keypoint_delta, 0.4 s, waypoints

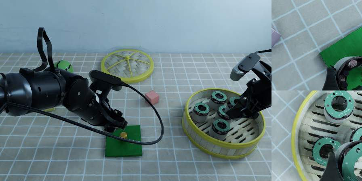R 257 389 371, -35 89 30, 67 1 74, 46. L -68 431 359, 23 89 40, 87 -1 -49, 45. Camera 514, 0 67 75, 100 -1 0

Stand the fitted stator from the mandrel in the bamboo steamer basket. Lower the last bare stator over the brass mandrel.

R531498499501496509490497498 L517498495498498503513498501
